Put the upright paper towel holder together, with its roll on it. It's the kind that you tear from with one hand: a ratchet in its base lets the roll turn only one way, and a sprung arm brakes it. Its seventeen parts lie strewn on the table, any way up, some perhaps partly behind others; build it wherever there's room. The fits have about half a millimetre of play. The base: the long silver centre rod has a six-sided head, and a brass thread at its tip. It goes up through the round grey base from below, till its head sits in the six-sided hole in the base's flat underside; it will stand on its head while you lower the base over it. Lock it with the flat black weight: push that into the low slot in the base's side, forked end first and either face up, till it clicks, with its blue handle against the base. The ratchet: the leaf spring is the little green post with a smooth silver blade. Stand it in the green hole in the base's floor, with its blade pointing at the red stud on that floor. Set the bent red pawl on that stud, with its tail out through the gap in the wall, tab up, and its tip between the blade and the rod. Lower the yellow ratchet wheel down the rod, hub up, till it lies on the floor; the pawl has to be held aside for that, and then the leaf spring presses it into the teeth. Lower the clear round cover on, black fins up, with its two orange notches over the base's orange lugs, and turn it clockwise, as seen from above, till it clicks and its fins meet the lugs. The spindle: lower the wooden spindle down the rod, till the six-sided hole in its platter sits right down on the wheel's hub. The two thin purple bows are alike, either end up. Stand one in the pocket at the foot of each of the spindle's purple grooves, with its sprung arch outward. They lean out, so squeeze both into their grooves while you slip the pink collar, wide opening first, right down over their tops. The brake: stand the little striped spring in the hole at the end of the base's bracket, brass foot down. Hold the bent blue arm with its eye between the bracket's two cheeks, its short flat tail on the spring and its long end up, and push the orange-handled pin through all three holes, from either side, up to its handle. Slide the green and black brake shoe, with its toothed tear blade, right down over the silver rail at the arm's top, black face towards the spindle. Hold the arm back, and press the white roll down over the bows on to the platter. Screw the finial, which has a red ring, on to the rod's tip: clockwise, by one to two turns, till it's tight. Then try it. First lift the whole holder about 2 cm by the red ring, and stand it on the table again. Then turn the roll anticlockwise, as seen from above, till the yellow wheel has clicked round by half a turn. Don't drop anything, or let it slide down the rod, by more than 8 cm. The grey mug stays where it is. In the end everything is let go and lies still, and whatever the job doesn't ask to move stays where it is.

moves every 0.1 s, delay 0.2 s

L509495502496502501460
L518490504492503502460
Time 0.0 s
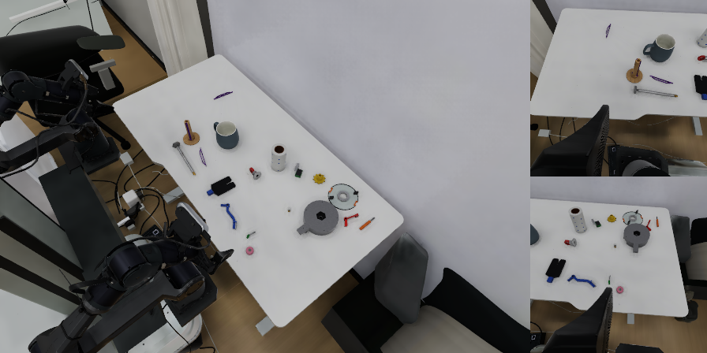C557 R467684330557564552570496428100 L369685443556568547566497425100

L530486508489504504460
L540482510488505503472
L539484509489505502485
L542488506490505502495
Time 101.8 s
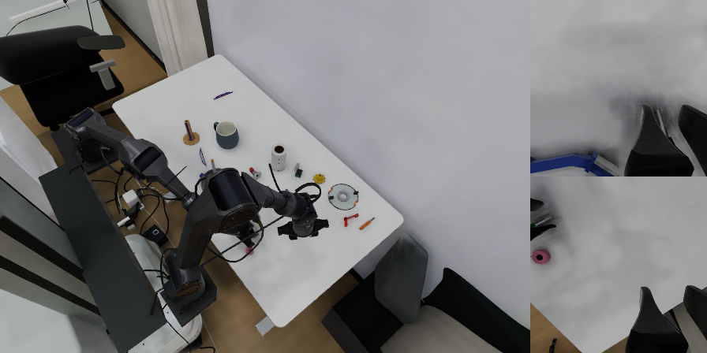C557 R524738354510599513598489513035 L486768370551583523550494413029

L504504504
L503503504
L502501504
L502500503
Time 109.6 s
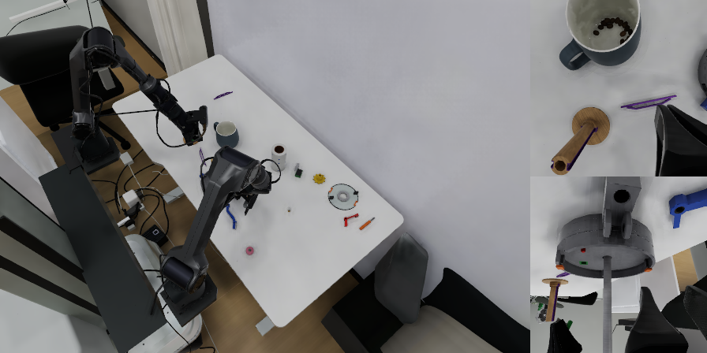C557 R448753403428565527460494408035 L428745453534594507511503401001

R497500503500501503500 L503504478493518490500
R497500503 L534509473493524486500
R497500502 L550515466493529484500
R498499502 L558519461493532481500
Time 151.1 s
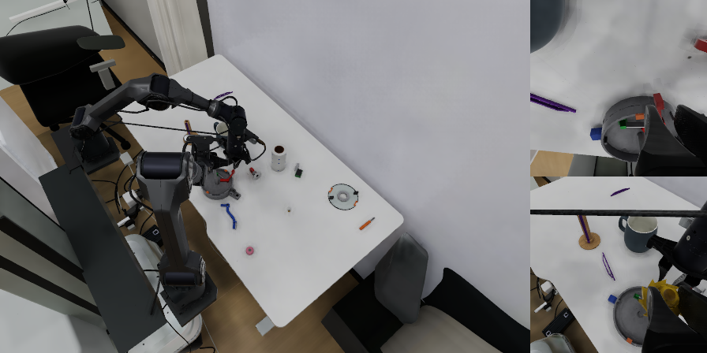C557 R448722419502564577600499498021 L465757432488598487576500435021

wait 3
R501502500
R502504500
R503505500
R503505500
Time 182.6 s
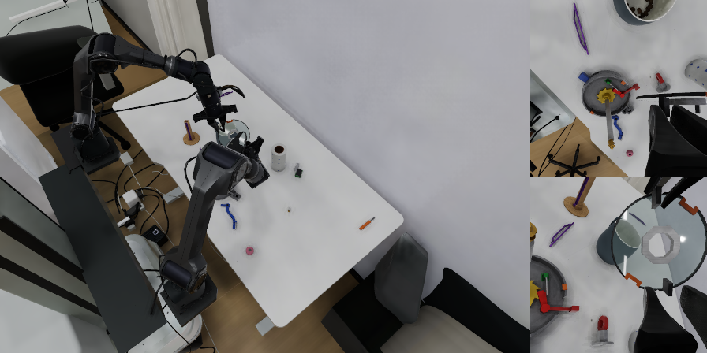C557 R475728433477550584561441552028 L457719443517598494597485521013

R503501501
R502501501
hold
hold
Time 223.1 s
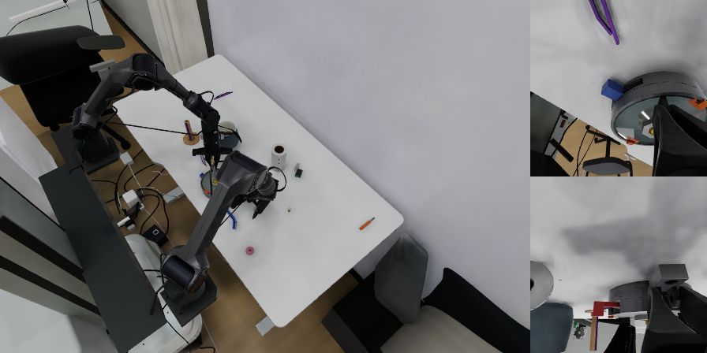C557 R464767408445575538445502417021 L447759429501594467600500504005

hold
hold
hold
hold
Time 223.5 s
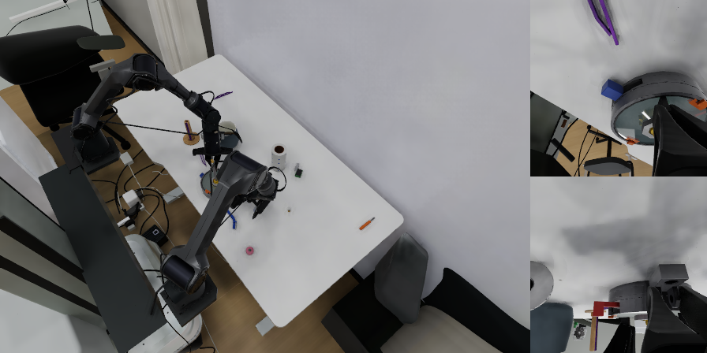C557 R464767408445575538445502417021 L448759429500594466600501504005

hold
L501501500500502500495
L502500500500504500495
L503500500500507499495
L503500500500509499495
L505500500500513499496
L506500500500516498496
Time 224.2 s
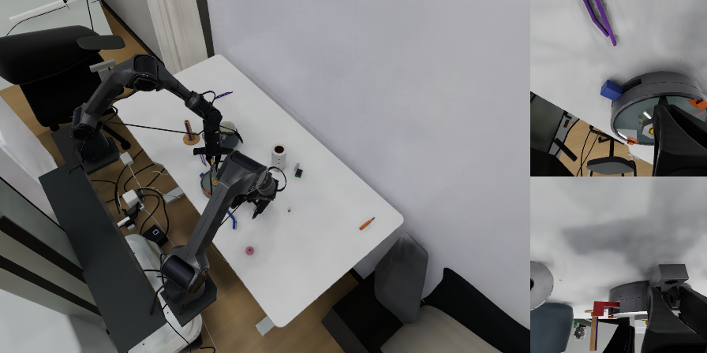C557 R464767408445575538445502417021 L448759429499594466600502501005

L508500499500520497496
L509500498500524496495
L511500497501526496495
R501500500501497498490 L512499496500528495495
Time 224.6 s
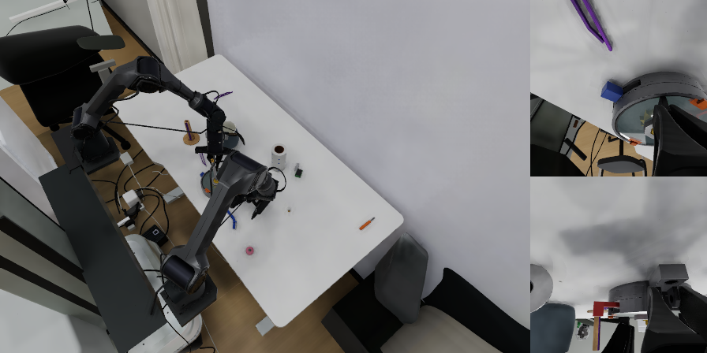C557 R464767408445575538442500418022 L449760430493594466599504490006

R501501500501497498490 L512499494500528495494
R501500500501497498490 L513499493500529494494
R501500500501497498490 L514499492500529494493
R500500500501497498490 L516499491499530493492
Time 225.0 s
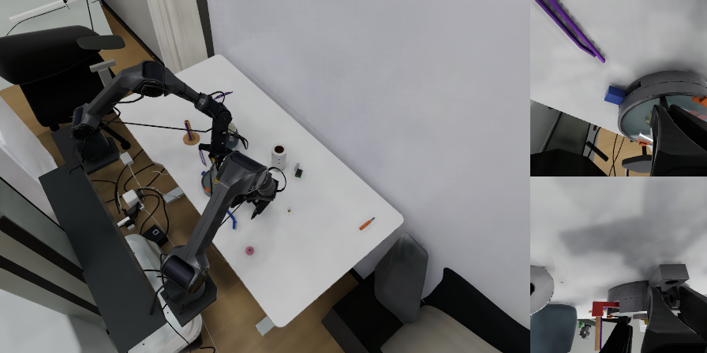C557 R464767408446575538442499419022 L449760430484593467596507472008

R500500500501497499490 L516498490499530493492
R499500500501497499490 L517498489499529493491
L517498488498527492490
R497500500 L516499487498525492490
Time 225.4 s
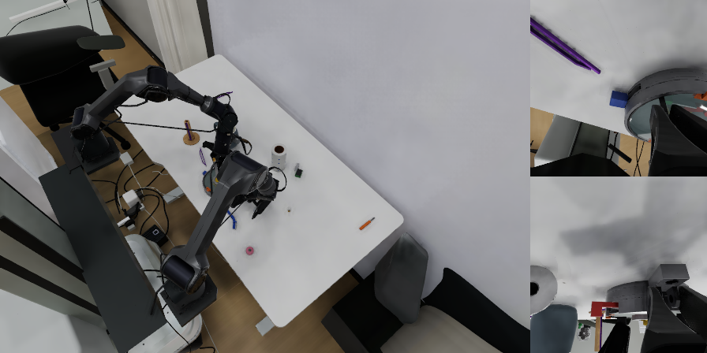C557 R465767408446575538443500418022 L450760431477593471588508454011

R497500500 L515499487498520492490
R497500500 L515499487498515492490
R498500500 L515499487497512492490
R498500500 L515498487497511491490
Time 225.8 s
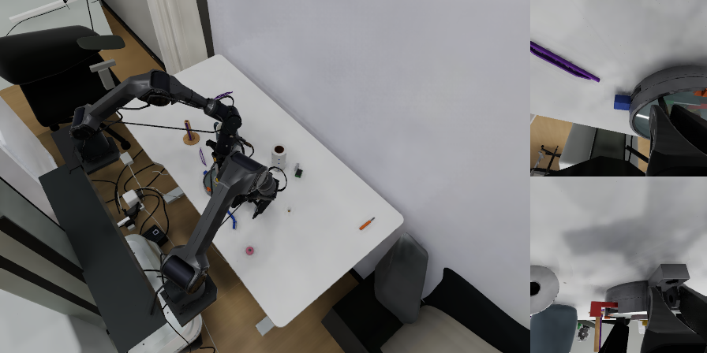C557 R465767408446575538443500418022 L450760431473593474582508443012

R498500500 L515498487497510491490
R498500500 L515499487497510491490
R498500500 L515499487497510491490
L515499487497510491490
L515499487497510491490
L515499487497510491490
L515499487497510491490
L515499487497510491490
L515499487497510491490
L511499492498506494490
L507500497499502497490
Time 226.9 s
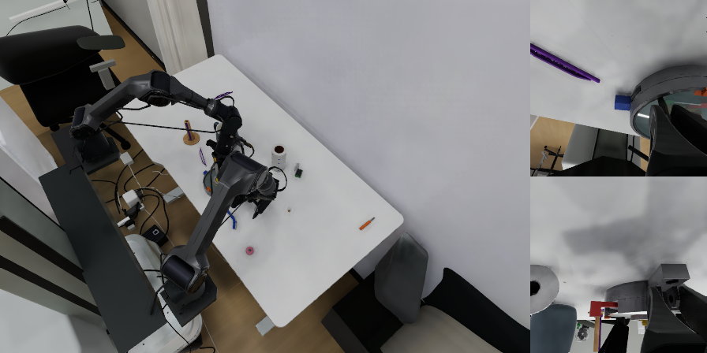C557 R465767408446575538443501418022 L450760431472593474581508442012

L512499495498504495490
L517499493498505493490
L517499493498505493490
L520498492498507492490
L523498491498509490490
L525498490498510489490
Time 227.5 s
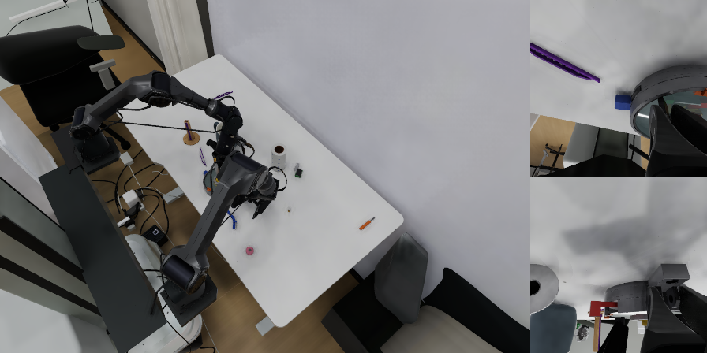C557 R465767408446575538443501418022 L450760431471592474581509442012

L527498489498515488490
L530497488498519487490
L530498488498518487490
L530498487498518486490
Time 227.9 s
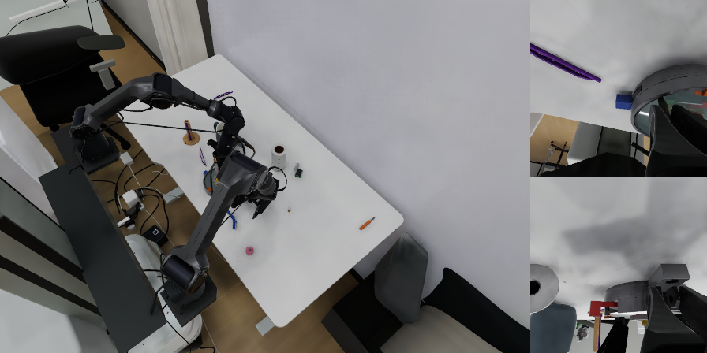C557 R465767408446575538443501418022 L450760431467591475578511438013

L531498486497518486490
L531498486497515485490
L531498486497512485490
R498500500 L529498486497510485490
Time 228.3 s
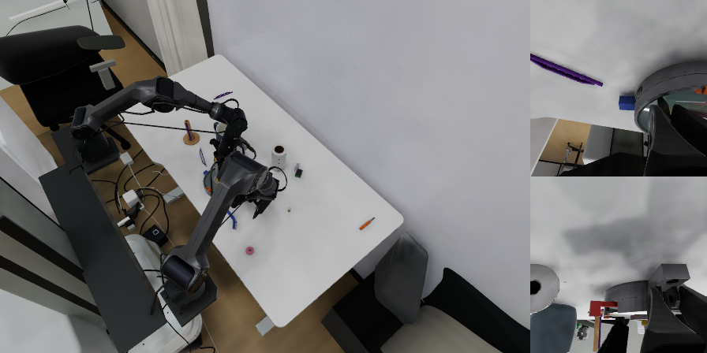C557 R466767408446575538443501418022 L451760431464591478571511430013

R498500500 L529498486497509486490
R497500500 L529498486497509486490
R497500500 L529498486497509486490
R497500500 L529498486497509486490
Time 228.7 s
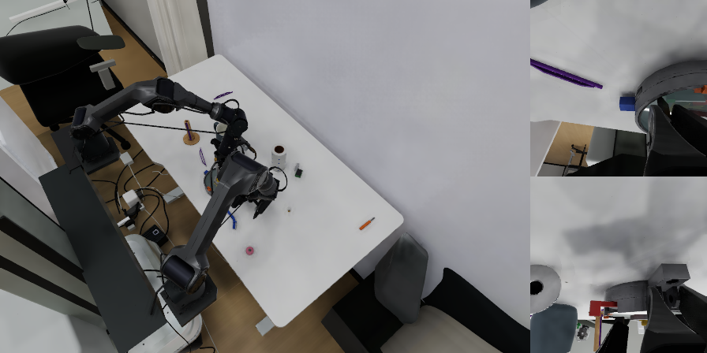C557 R466767409446575538443501418022 L451760431464591478570511429013

R497500499 L528498486497508486490
R497500500 L523498489497507489490
R498500500 L518499491498505491490
L515499493498504493490
L513499493498504494490
R499500500 L510499495498503495490
L508500496499502496490
L506500497499501497490
L503500498499501499490
L503500498
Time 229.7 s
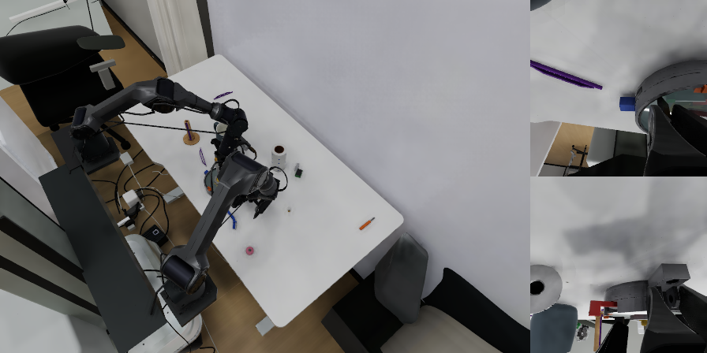C557 R466767409446575538443501418022 L451760431464591479570511429013

R499500500500500500514 L504500498499501498514
R499500500500500500514 L505501498499501498512
R499500499499501500512 L505501498499501498509
R508500500494511504500 L507496497499500497500
R509499501493514505500 L507496496499499497500
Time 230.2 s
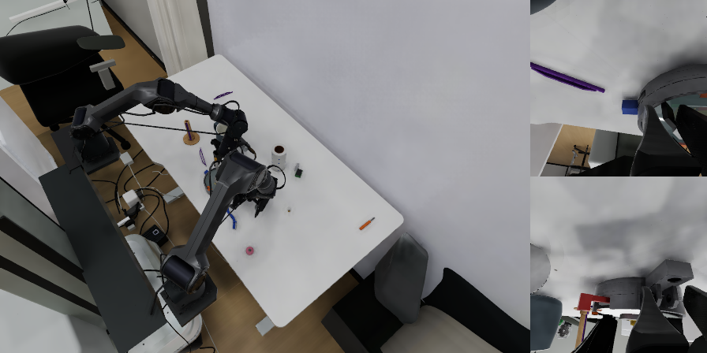C557 R463767408445576535456509411035 L450761432463591480569512428024

R508499501494514505500 L506496497499499497500
R507499501495512504500 L506496497
R506499500496509503500 L504496497
R504500500496507502500 L504496497
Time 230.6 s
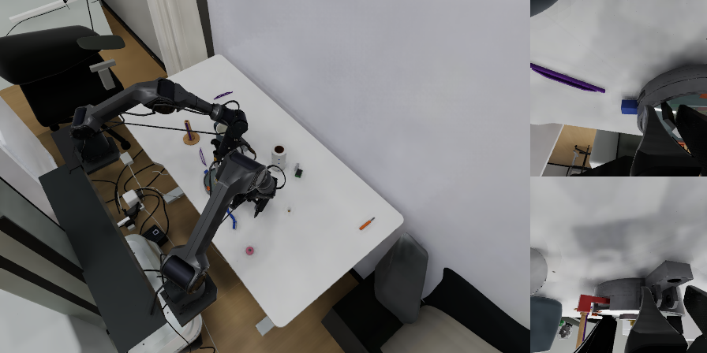C557 R464767408445575536451506413035 L450761432464591480569511428024

R502500499497504501500 L503497498
L501497499
L499497499
L499497499
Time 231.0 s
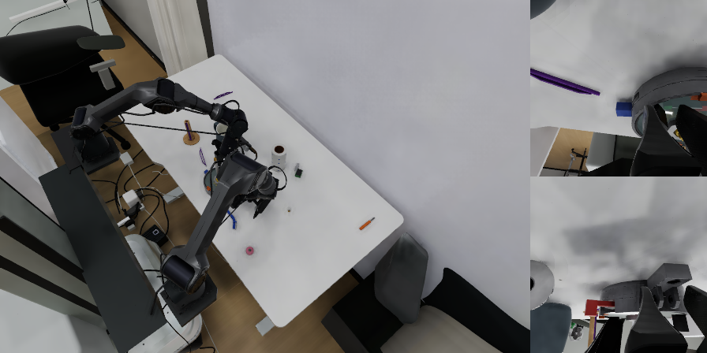C557 R464767408445575536446501416035 L452761431466592479570509429024

L499498499
L498499500
L498500500
L498500500
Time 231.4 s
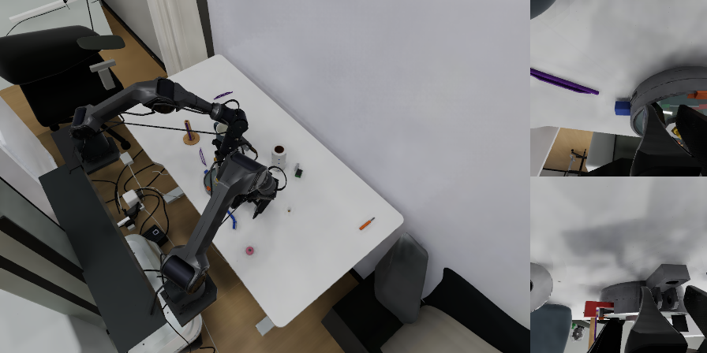C557 R464767408445575536446501416035 L452761431467592479569509429024

L498500500
L498500500
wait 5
R500500500500502500500 L499500500500497500500
R501500500500504500500 L499500500500493499500
R501500500500508501500 L499500499500488498500
R502500501501510501500 L501500501500483496500
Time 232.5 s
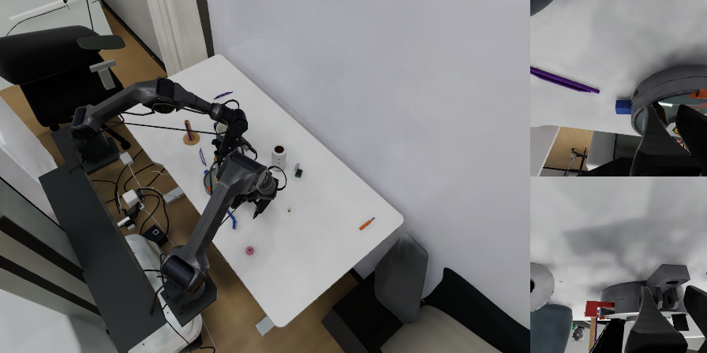C557 R465767408446576537445501417035 L451760431465591478570509429024

R502499502501510501500 L503500502501480495500
R502499502502509501500 L504501504501478495500
R502499503501506500464 L506501504501477495500
R501500502501503500464 L506502504501476495500
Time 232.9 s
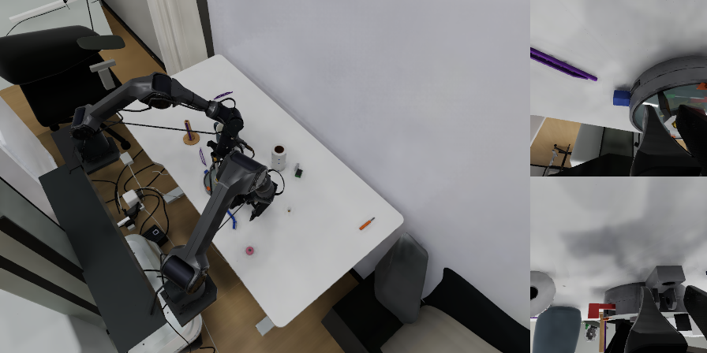C557 R465767408449575542436500423035 L450760429472592473581508442024

R501500501501501500478 L506501504501476495500
R501500501501501500478 L506501504501476495500
R501500501501501500478 L507501504501476495500
L507501504502476495500
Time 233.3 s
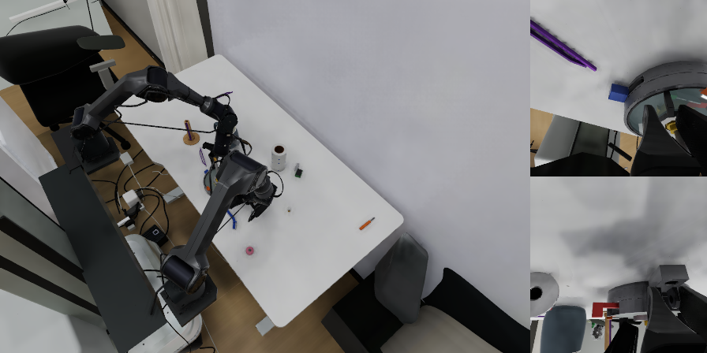C557 R465767408450575544435500424022 L450760429481593467592505462024

L507501505502479495500
L507501505502482495500
L506501505501488496492
L506501505501492497492
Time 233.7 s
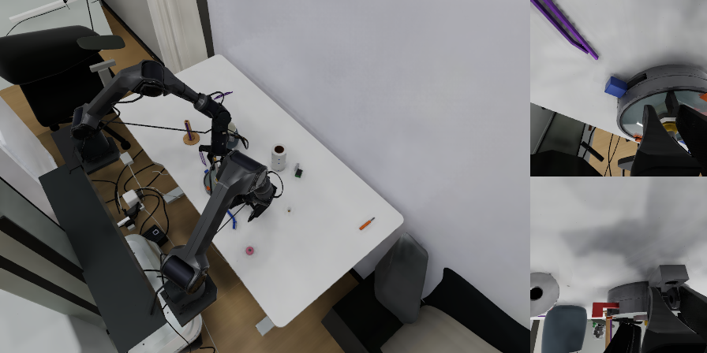C557 R465767408450575544434501425022 L450760429492594466598502483024

L505501505501496498495
L505501506501497498500
L504501506501497499500
L504501505501497499500
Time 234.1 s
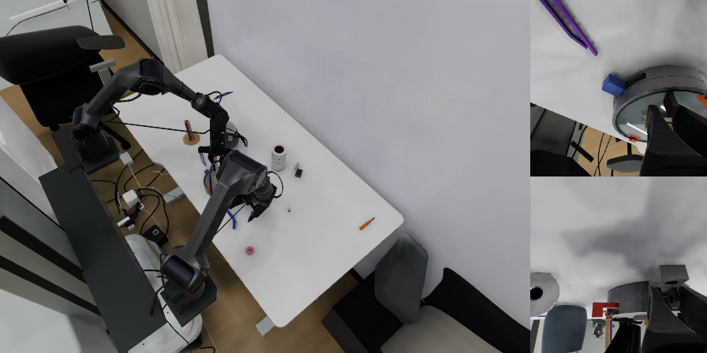C557 R465767408450575544434501425022 L451760429494594465599501487017

L504501504501498499500
L503501503
L502501502
L502500501
hold
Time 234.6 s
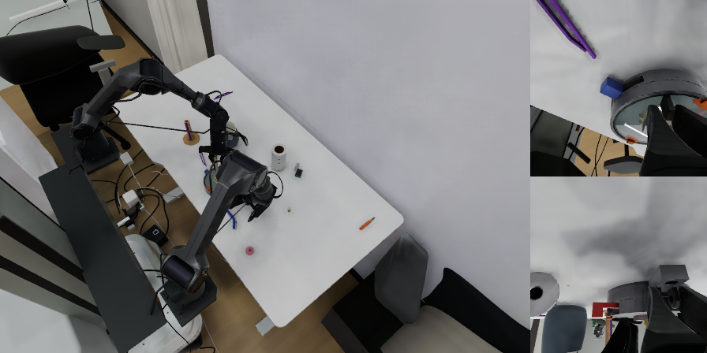C557 R465767408450575544434501425022 L452760430495594466599501488017

hold
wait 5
L499501500500500500509
L498501500500500500509
L499501500500500500506
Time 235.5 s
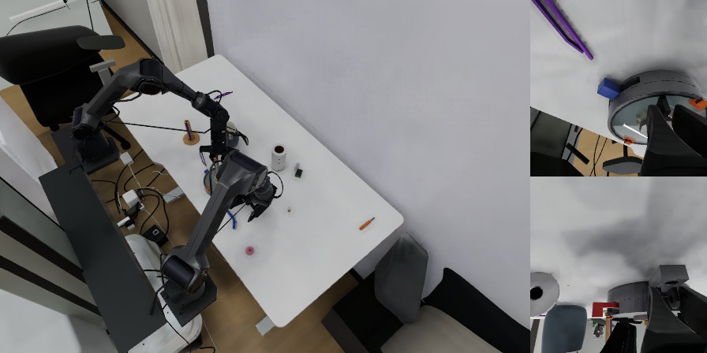C557 R465767408450575544434501425022 L452760430496594466599500489020

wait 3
L499501500500503500500
L500501499500506501500
L502500500500509501500
L503500500500511501500
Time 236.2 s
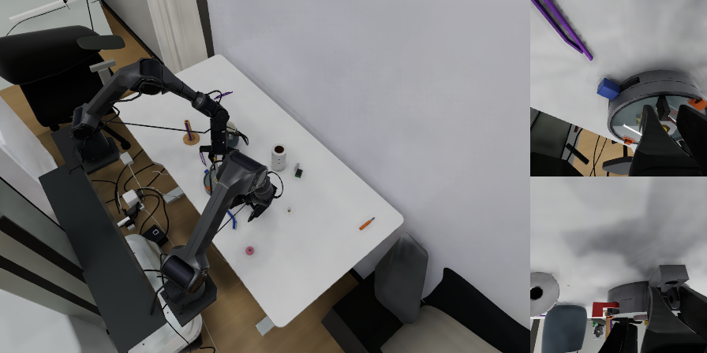C557 R465767408450575544434501425022 L453760430496594466599500488025

L501500500500511501500
L500500499500511501500
L499501498500508501500
L498500497500505501500
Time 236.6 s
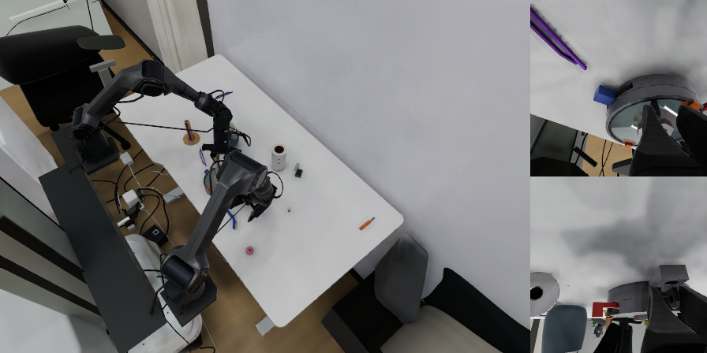C557 R465767408450575544434501425022 L454760432494594467598499479025

L498500496500503502492
L498500496500503502492
L498500496500503501495
L498500496
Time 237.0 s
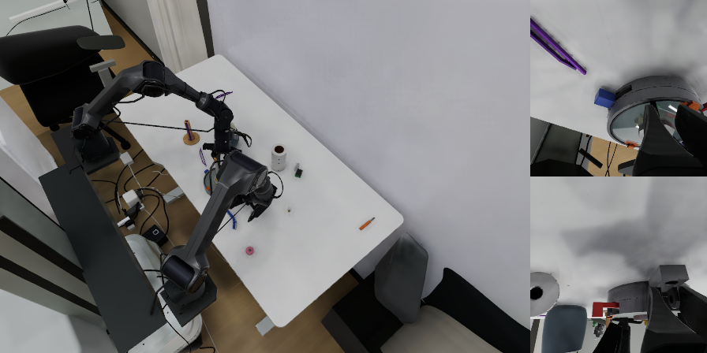C557 R465767408450575544434501425022 L454760432492594468597500476019

L499501497
hold
L499500500500500501493
L499500500500500501493
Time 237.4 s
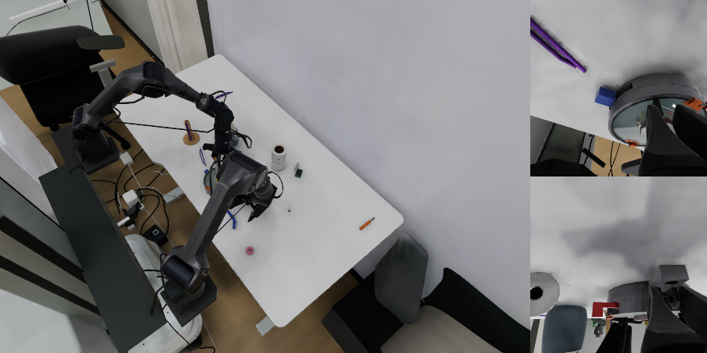C557 R465767408450575544434501425022 L454760431492594468597500475018

hold
hold
hold
hold
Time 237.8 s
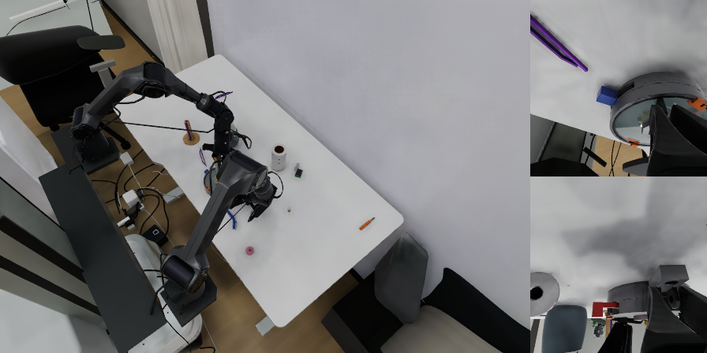C557 R465767408450575544434501425022 L453760431491594468597501474012

L501500501500500499495
L501500500500500499495
hold
hold
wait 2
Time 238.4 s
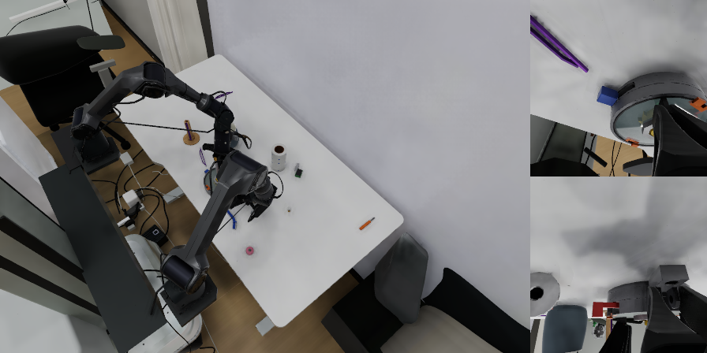C557 R465767408450575544434501425022 L453760431491594468597501474005

L501500500500499500495
L501500500500499500495
L501500500500499500495
hold
hold
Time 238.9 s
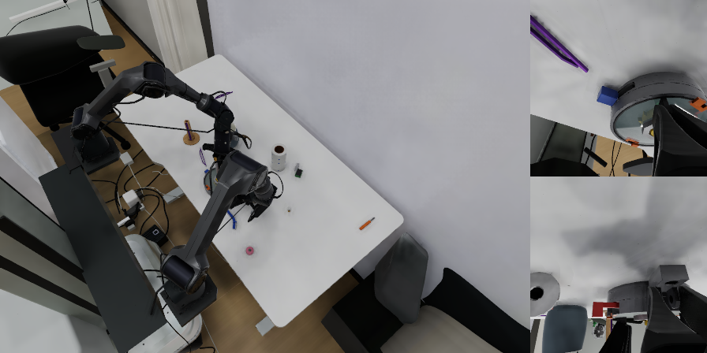C557 R465767408450575544434501425022 L453760431491594468597501474005

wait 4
L501500500500503500495
L503500500500507500495
L505500499500512500495
L506500499500516499495
L506500497500518500495
L506500497501519500495
L505499497501520500495
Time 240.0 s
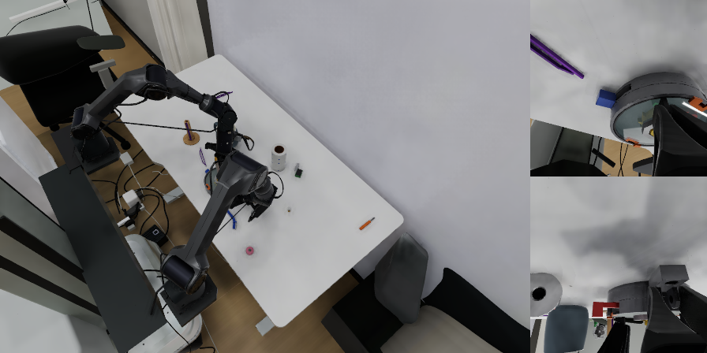C557 R465767408451575545434501425022 L455760431487594469593500462005

L505499496501520500495
L505500496501520500495
L505500496501520500495
L504500496501520500495
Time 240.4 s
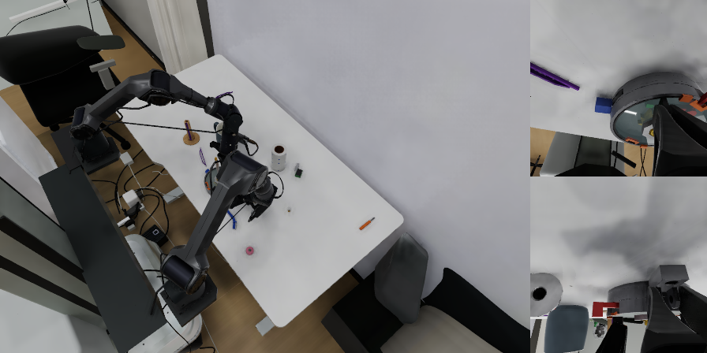C557 R465767408451575545434501425022 L457760430481594472584500445005

L504499496501520500495
L503499496501517500495
L502500496501515500495
L501500497500511500495
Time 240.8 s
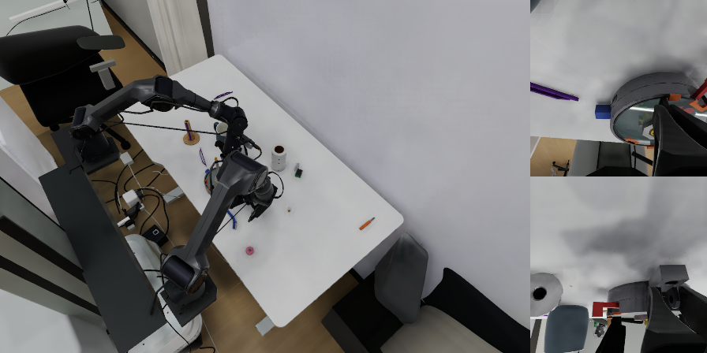C557 R466767408451575545433501425022 L459760429477594476573500431005

L500500497500510500495
L499500496500509500495
L499500496500509500495
L498500496500509500495
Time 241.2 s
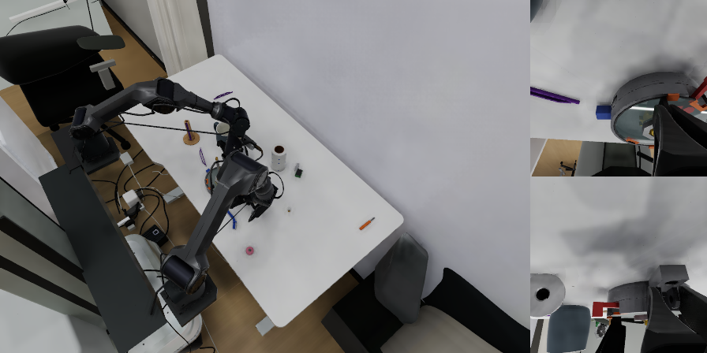C557 R466767408451575545433501426022 L459760429476594477572501430005

L498500496500509499495
L498500496500508499495
L498500496500507500495
L498500496499505500495
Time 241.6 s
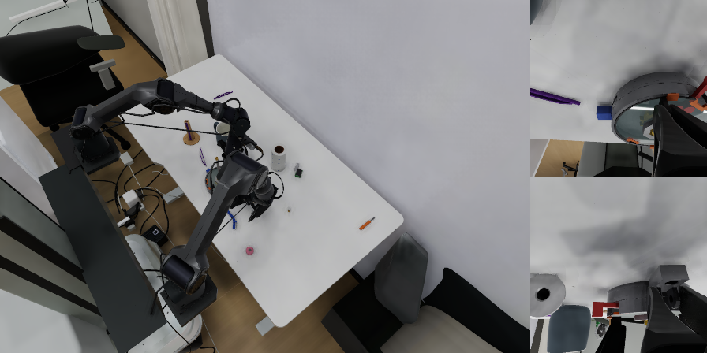C557 R466767408451575545433501426022 L459760429476594477570501428005

L499500496499504500495
L499500497
L499500497
L499500497
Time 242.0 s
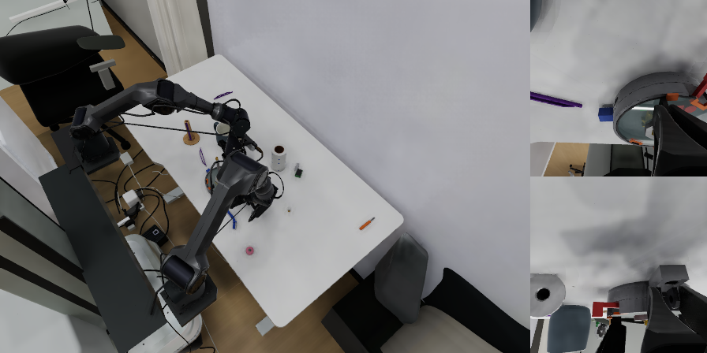C557 R466767408451575545433501426022 L459760430475595479567501426006

L499500497
L499500497
L499500498
L499500498
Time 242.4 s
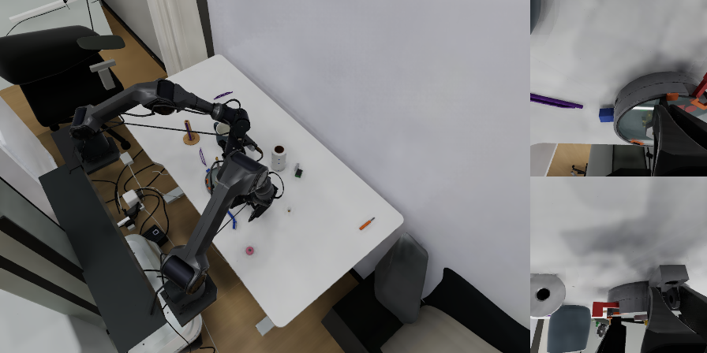C557 R466767408451575545433501426022 L459760430475595479566500425006

R499500500500499500514 L499500498500499501514
R499500500500499500514 L499500498500499501512
R499500500499499500512 L499500498500497501509
L501499507501491501500
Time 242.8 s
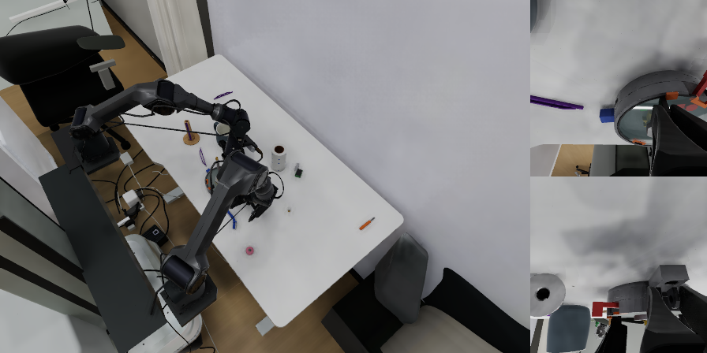C557 R466767408451575545435503424034 L459760427474594480559499420017

R501500500498503502500 L502499512501490500500
R501500500499503501500 L502499511502491500500
L502500509502494500500
L501500507501496500500
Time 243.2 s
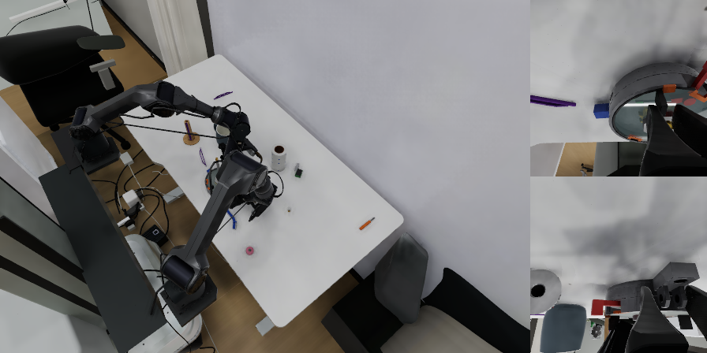C557 R465767408450575544435502424034 L459760426473594478563500422017

L501499505
L501499502
L501500500
hold
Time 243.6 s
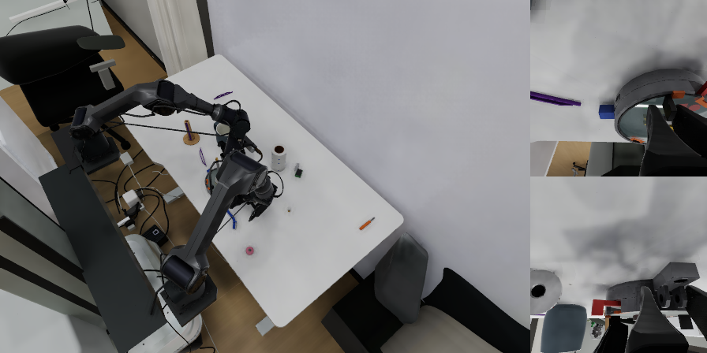C557 R465767408451575544435502424034 L459760428474594478566501425017

hold
hold
hold
hold
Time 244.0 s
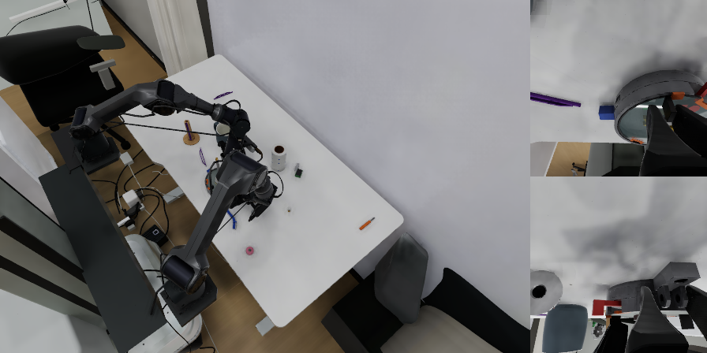C557 R465767408451575544434502425034 L459760429474594478566500425017

hold
R500500499500503500495 L502494501
R500500498500505500495 L503489503500500498500
R499500497500507500493 L505478508501501496500
R500499497500507500495 L506469512501502495500
R500499499500505500471 L501466525503510492527
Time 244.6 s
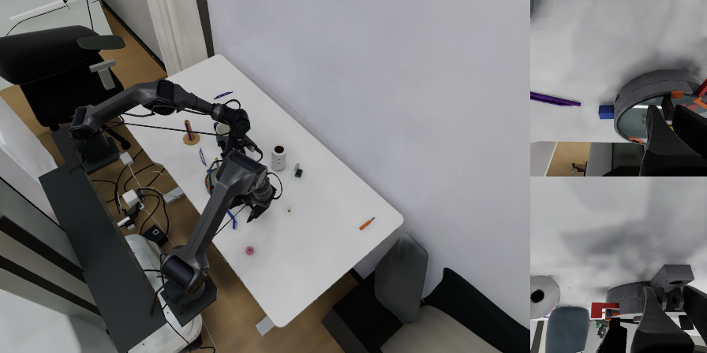C557 R465767407453575546431500428028 L459758429476594478566500425017

R501499500500502500474 L495467536504518491527
R501499501501501499478 L485471549506528491515
R501499501501500499478 L479473557507536491500
R504499503500495499478 L472475560508541493500
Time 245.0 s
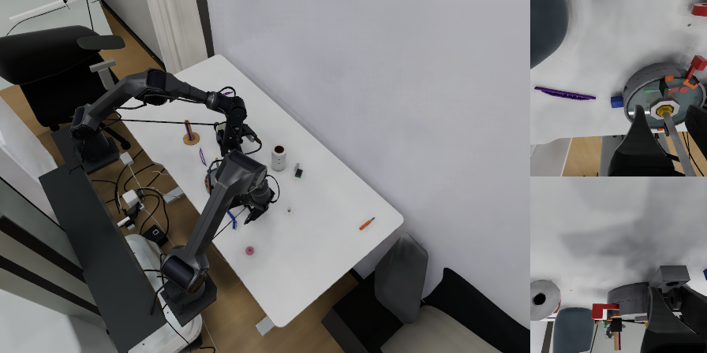C557 R465767407454575548428500431022 L458747436481597484553496415043

R507498505500490499490 L468475560508544494500
R508498508501486499490 L463480556508547496500
R508499508501484500490 L460483554507549498500
R507499508501483500490 L455491549507552501500
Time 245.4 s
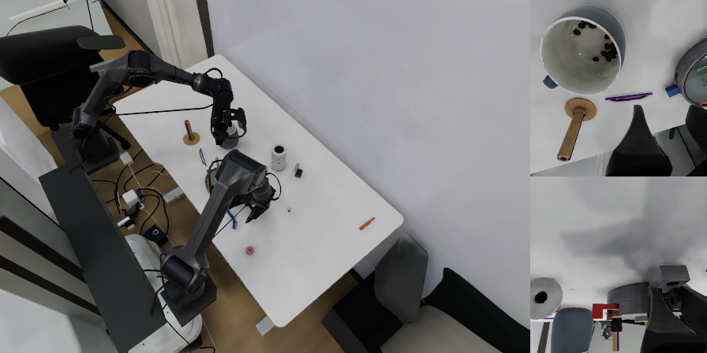C557 R466767408452576544432500427022 L447738455484599499509501400043

R507498507501482500490 L451496546506553503500
R505498503501487500490 L448500540505555506500
R502499500501492500490 L447501535504555507500
R500499498501495501515 L454501527503549507500
